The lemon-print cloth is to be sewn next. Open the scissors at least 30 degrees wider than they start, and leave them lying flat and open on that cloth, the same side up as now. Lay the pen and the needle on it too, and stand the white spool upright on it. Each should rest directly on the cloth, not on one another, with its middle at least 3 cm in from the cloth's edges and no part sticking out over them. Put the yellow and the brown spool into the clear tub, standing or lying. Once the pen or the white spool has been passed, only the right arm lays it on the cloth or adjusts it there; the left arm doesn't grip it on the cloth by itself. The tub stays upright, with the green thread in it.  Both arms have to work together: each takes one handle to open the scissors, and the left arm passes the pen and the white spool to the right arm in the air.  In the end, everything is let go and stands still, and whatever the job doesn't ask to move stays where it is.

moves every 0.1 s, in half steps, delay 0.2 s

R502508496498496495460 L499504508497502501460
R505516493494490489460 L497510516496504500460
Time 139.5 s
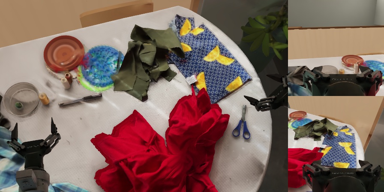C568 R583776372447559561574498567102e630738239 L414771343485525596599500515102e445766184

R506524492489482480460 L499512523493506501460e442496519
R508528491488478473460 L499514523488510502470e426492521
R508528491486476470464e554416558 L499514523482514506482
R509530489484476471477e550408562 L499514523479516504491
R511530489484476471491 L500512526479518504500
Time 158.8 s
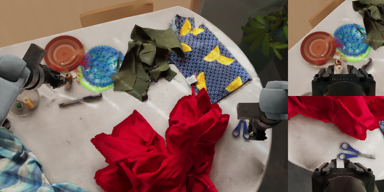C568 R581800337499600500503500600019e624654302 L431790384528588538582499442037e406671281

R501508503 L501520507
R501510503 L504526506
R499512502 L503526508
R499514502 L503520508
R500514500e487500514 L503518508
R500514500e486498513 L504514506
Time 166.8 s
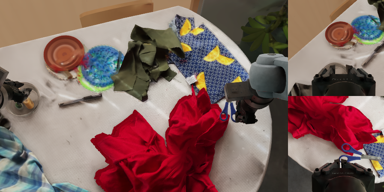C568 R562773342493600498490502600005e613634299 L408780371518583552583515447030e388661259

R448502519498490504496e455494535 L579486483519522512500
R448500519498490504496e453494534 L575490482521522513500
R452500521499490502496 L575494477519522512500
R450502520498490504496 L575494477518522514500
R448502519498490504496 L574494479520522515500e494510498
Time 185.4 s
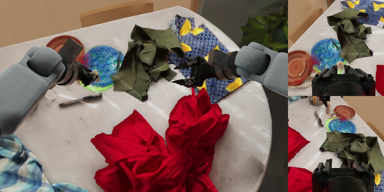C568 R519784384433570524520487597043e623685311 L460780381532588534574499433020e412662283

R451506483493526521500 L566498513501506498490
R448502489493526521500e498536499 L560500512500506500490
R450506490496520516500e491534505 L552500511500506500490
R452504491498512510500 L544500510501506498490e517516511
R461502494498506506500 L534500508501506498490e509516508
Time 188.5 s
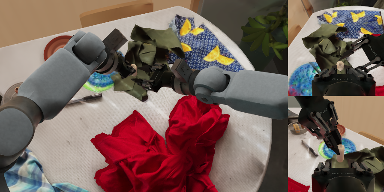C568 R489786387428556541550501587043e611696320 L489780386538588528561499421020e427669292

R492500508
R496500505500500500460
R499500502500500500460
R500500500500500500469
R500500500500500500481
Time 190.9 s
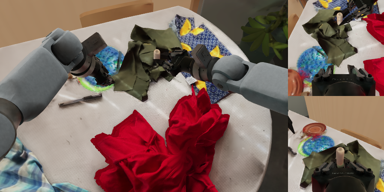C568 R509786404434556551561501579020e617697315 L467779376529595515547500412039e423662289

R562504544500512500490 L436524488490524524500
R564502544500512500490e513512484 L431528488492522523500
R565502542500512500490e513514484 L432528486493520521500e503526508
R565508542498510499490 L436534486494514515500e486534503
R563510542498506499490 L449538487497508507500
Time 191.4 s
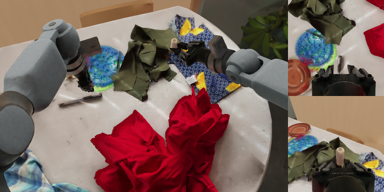C568 R524786414440556557569501572020e619698313 L450786372509600502526500403039e428666292

R557520539 L448540489498504506490
R552530535 L453540489499500502490
R536540524 L461536490500500500493e463534489
R528542516 L465532492e463534489
R517538507e491526501 L485526494
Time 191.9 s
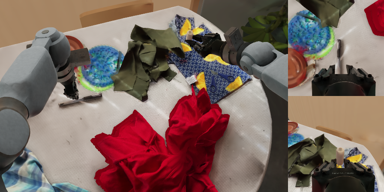C568 R536790422441556558571502570020e619700313 L439794369506600500522498403031e424672292

R513534505e494524500 L486522498
R507526503 L485516500
R504522502 L486516498
R502518501 L486514498e483520493
R502518501 L487514499e482522492
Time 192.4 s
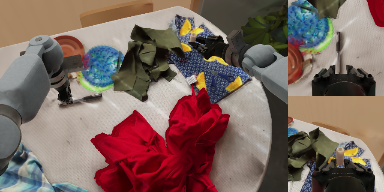C568 R539798424441556558571501570020e617705314 L435800367507600500522498403030e419678290

R501518498 L494514500
R503518499 L493512501
R501516498 L491510501
R503514499 L491510501
R501510498500502500519 L493506501
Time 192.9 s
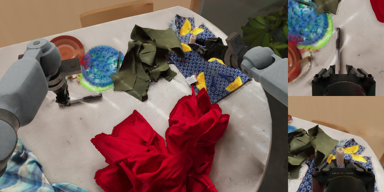C568 R539801425442556559571501570020e615707314 L433803366507600499522498403030e417682289

R502506496501502498519 L493504501e487512495
R500504496500500500516 L495500502e487510495
R500502496500498500505
R503504499
R503504499
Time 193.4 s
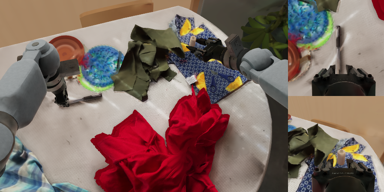C568 R539802424442556559572501570037e615707315 L432804366507600500522498403030e416683289

hold
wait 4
L497506501500498500495
L494510504500498500495
L495510502
L497508503
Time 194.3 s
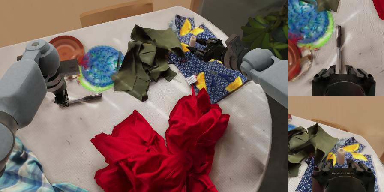C568 R539803424442556559572501570037e615707315 L432805367506600500523498403028e416684289

L497510503
L497508501
L498510499e495518496
L497512501e493520495
L503512499
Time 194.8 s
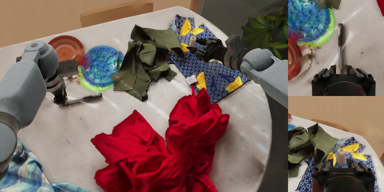C568 R539803424442556559572501570037e615707315 L431807368506600500523499403026e417686289

L500508500
L500506500
L502508501
L502508501
L503510499
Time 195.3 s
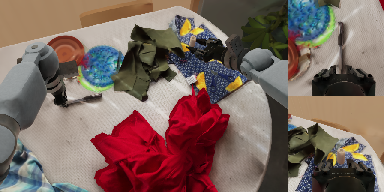C568 R539803424442556559572501570037e615707315 L430809368506600500523499403026e416689289

L502512496
L500500500
hold
hold
hold
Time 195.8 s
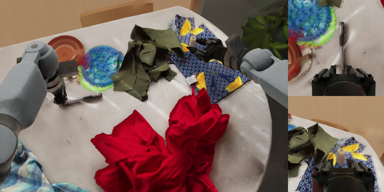C568 R539803424442556559572501570037e615707315 L430809368507600500523499403025e417689289

L500502500500500500474
L500500500500500500474
L500500500500500500485
L500500500502500501489
L500498500502500501489
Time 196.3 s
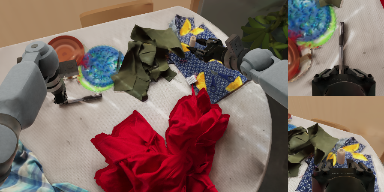C568 R539803424442556559572501570037e615707315 L430809368507600500523499403012e417689289

L498498499500500500489
L498488499
L499478502e486496492
L506450502e481480490
L517428505
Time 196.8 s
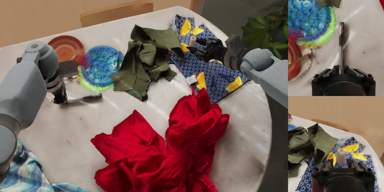C568 R539803424442556559572501570037e615707315 L430808368506600500523499403012e416688289

L528420510
L535426510
L536448507
L534462508
L519482501
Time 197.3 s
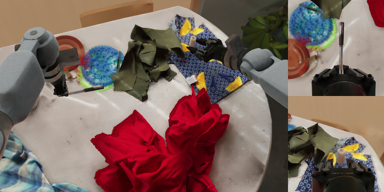C568 R539803424442556559571501570037e615707315 L435790369506600500524499403012e414680287

L508492501
L502496501
L502496501
hold
hold
hold
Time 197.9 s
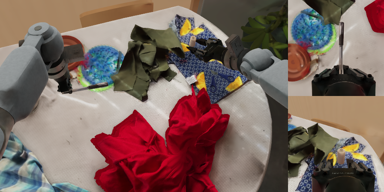C568 R539803424442556559571501570037e615707314 L437788369506600500523499403012e415678288

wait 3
R510490491 L510500502
R519482482 L520498504
R526464470 L530496506
R523448462 L530496506501500498490
R512458472 L520498504
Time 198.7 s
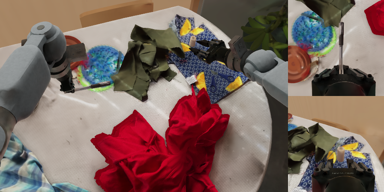C568 R542801421442556559572501570037e618705312 L440788370506600501523499403012e416678288

R490454478500494500500 L516500503
R476442475499490497500 L521500502499502497490
R473430478501490498500 L524498504
R464436472500480496500 L522498505501500498490
R454442465499472493500 L526500505502500496490
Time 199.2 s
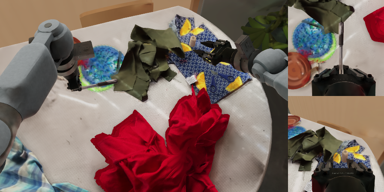C568 R542788414440558556568500573037e626698307 L446787371508600501523499403012e418678289

R467452482500480496500e503496497 L521500502
R464462478498476495500e497500503 L523500501
R455466468497468492500 L532500502499502497490
R446464468498464490500 L537498505
R443466470499464491500 L531500504500500496490
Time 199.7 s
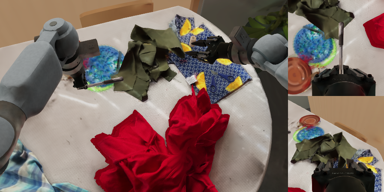C568 R533779406433563539550498587037e626695307 L451786373510599502523499403012e420678290

R446472468498464490493 L531500504e506512502
R447474467498464488493 L530500506502500496490
R445472470500466489495 L537498505
R444474468498464490500e456498538 L533498503500502496490
R444476468498464490500e449500539 L535498504
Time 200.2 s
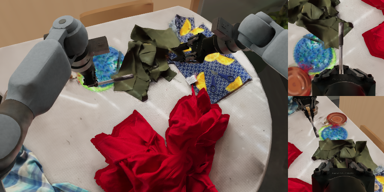C568 R518773396431571514518498598032e618692315 L459785374513599502523499403012e422680292

R443472471498466490500 L530500506500500496490
R445478470498468490500 L533498505
R446482475499472493500 L531500504501502498490
R457496479500484496500 L531498504502502496490
R462502486501492498500 L529500504
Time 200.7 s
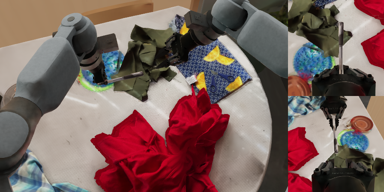C568 R503768385438577488483501599031e606691324 L468784376516599503521499402012e426680293

R471508488 L523500503499500497490
R472508488e492516503 L523500503500502496490
R481510490e496518500 L516500503
R482508492 L514502502502500496490
R484508496 L516502503
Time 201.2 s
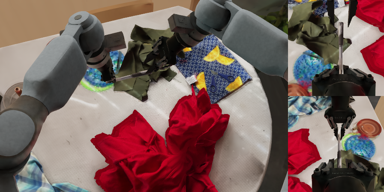C568 R496770382439578486480501598031e600692327 L474783377519598503521499402012e428681294

R486510496 L515502500
R488510497 L515502500
R488508497 L513500499499502497490
R490508498 L506502500
R492508499
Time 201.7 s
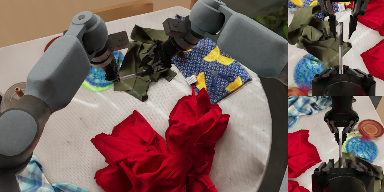C568 R493772381439578486479501598031e599693328 L477782377521598504520499402011e429681294

R496504500 L503504499
L502504496
L502502496
hold
hold
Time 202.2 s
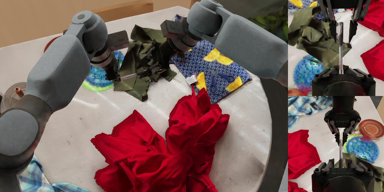C568 R492773381439578486479501598031e598694328 L477783377522598503520499402011e430682295

R493506501
R488512502
R486516498
R487516499501500498500
R490514498
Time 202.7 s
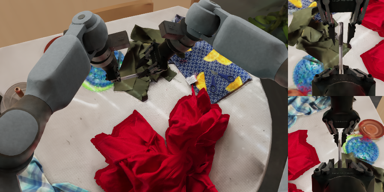C568 R490775382439578487480501598031e597695329 L477783377522598503520499402011e430682295

R492512499
R494514500
R494514498
R494512498
R494512498
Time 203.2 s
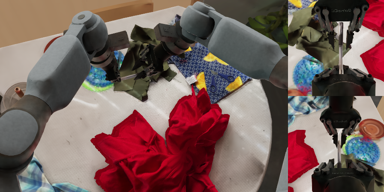C568 R488777381439578487480501598031e595696329 L477783377522598503520499402011e430682295

R494512498
R494510498
R498506499500500500469
R500502500500500500469
R500502500500500500481
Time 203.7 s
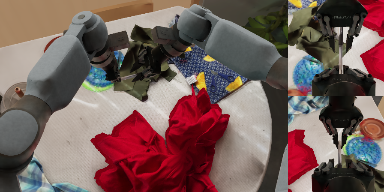C568 R486780381439578487480501598026e593697330 L477783377522598503520499402011e430682295

R502500501500500500490
R502500501500500500490
R500500500500500500490
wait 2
L500500500500500500517
L500500500500500500517
L500500500500500500514
L500500500500500500505
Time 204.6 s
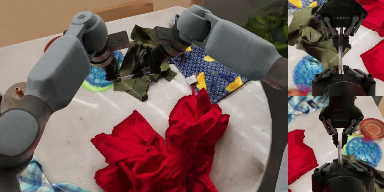C568 R486780381439578487480501598011e593697330 L477783377522598503520499402023e429682295

R514500508 L497490501
R528500516 L496480500
R550502530500504500490 L493472501
R561502536 L492470499
R567502541502514501490 L491470496
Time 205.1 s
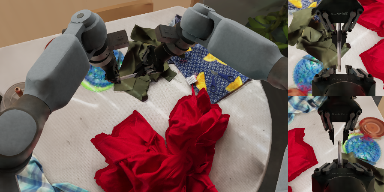C568 R489780383439578487480501598011e595697329 L477781377522598503520498402027e429680294

R565504542502522501490 L487472495
R563504535500530504490 L485474494
R560502534501536507490e563522459 L482478492
R563502531502538505490e564524456 L481480490
R558502531501538507490 L479482489
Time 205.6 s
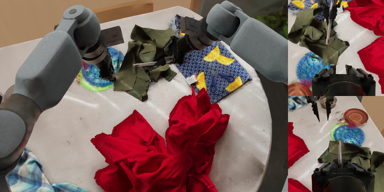C568 R508781395436576502502499600011e606698323 L473774375522598503520499402027e424676292

R555500530501538507490 L479484487
R559504529502538505490 L479486487
R557502529501536507490 L477486488
R558502531501536507490 L477486488
R560502532502538505490 L477486488
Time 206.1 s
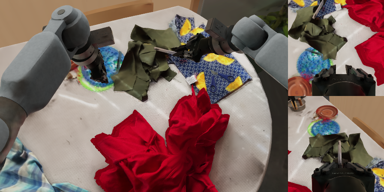C568 R524781404437572527538498593011e619701313 L467770372522598503520499402027e418673289

R558502531500538504490 L477488488
R557502530500538506490 L481490490
R558502531501538507490 L484492491
R561504530502532505490 L486494492e496480494
R558504531501524503490 L485494494e498478495
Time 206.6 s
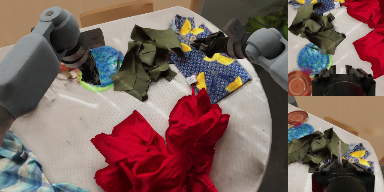C568 R539782413446569548566500575011e625702306 L463767370522597503520499402027e414670286

R556514532501516503490 L483494495
R555526534502510501490 L486494496
R541550522 L489494495
R523562512 L489494495
R510562502 L493498497
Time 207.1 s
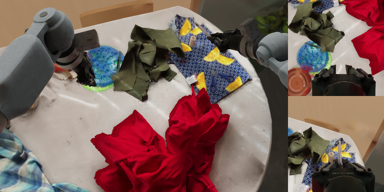C568 R554786422453567558578500563012e627704304 L459766368522598503520499402027e412667285

R506552500e485530505 L496500500
R502528501e491522501 Le508486501
R500522500 Le508484501
R499520502 L495498502
R498526499
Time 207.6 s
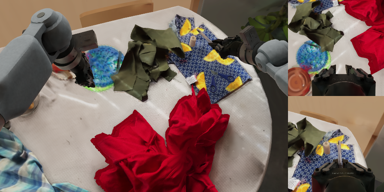C568 R556797422453567557578500563012e624709305 L459766367522597503520498402027e412666284

R498524499
R500520500
R501518498
R499516497
R497516497
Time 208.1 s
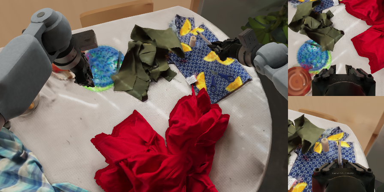C568 R556802423453567558578500563012e622711306 L458766368522598503520499402027e413665284

R497516497
R499514497 Le508488501
R498508499498498499514 Le508488501
R498504499500498500514
R497498501500500500511
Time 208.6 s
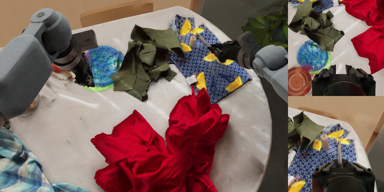C568 R556805422453567557578500563012e622712306 L459766368522598503520499402027e413664284

hold
hold
R496498500
hold
hold
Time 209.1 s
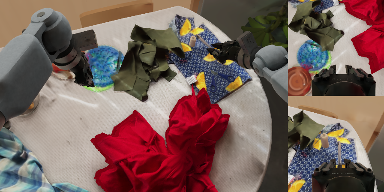C568 R556806422453568557578500563024e621712306 L458766367522598503520499402027e413663284

R501484498
R505470493
R518440484
R525422472
R529410467
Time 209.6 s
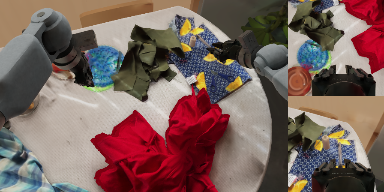C568 R557800420453568557578501563024e625709304 L458766368522598503520499402027e413663284

R526412463
R520434474
R512456481
R503482488
R502492496
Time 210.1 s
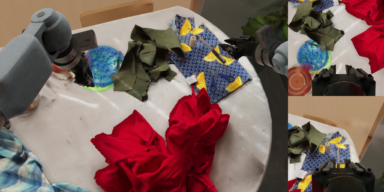C568 R564783413454568557578500563024e634700295 L458766368522598503520499402027e413663284

hold
hold
hold
hold
hold
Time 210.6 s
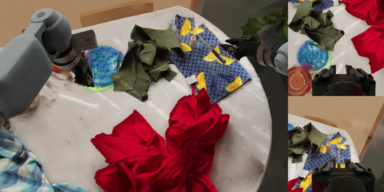C568 R564782413453568557578500563024e635699294 L458766368522598503520499402027e413663284

hold
hold
hold
hold
hold
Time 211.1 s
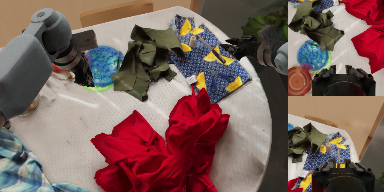C568 R564782413453568557578500563024e635699294 L458766368522598503520499402027e413663284

hold
hold
hold
hold
hold
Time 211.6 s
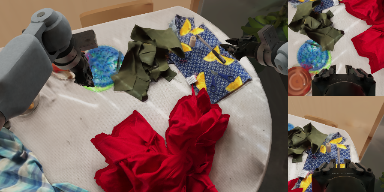C568 R564782413453568557578500563024e635699294 L458766368522598503520499402027e413663284

done
